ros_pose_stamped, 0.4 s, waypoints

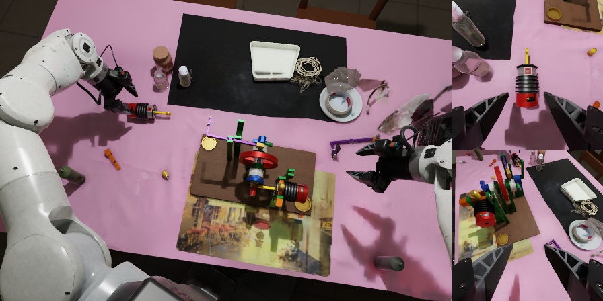R 519 -176 206, -2 54 -84, 100 5 1, 56. L 390 503 68, 9 -38 -92, -89 -44 10, 64. Camera 152 -5 960, 28 17 -95, 53 -85 0
right_pose: {position: {x: 0.5193, y: -0.1758, z: 0.2057}, orientation: {x: -0.660, y: -0.696, z: -0.198, w: 0.204}}
right_gripper: {position: 0.0561}
left_pose: {position: {x: 0.3904, y: 0.5030, z: 0.0678}, orientation: {x: 0.837, y: -0.508, z: 0.141, w: 0.143}}
left_gripper: {position: 0.0638}

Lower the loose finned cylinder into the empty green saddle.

right_pose: {position: {x: 0.5194, y: -0.1757, z: 0.2060}, orientation: {x: -0.660, y: -0.696, z: -0.198, w: 0.204}}
right_gripper: {position: 0.0553}
left_pose: {position: {x: 0.3924, y: 0.4882, z: 0.0318}, orientation: {x: 0.839, y: -0.506, z: 0.146, w: 0.133}}
left_gripper: {position: 0.0648}
